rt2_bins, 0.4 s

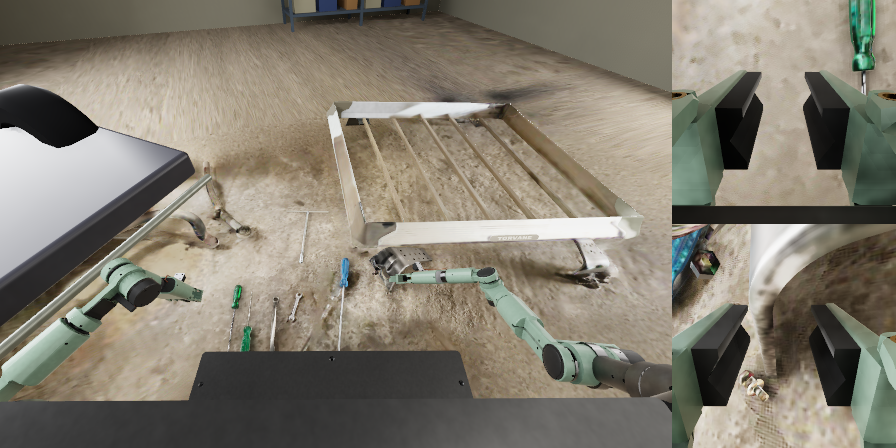R 648 -246 43, 37 62 -69, 35 -78 -51, 33. L 517 447 146, 30 -1 -95, 0 -100 0, 22. Base. Camera 105 -1 957, 67 -1 -74, -1 -100 1

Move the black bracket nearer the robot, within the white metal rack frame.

0 133 136 126 130 127 128 231 128 128 128 128 128 128 174 128 128 128
